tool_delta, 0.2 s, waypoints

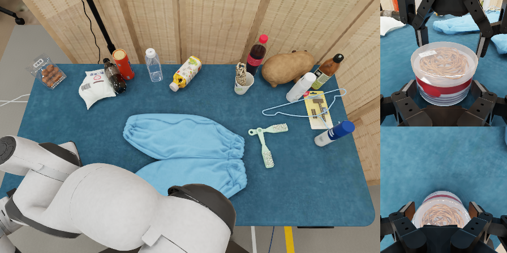R -413 783 124, 0 100 1, 47 0 -88, 83. L -455 819 94, 65 41 64, 71 0 -71, 83. Camera 837, 0 93 37, 100 0 0

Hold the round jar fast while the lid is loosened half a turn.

R494493502499499466461 L499499498500500500460
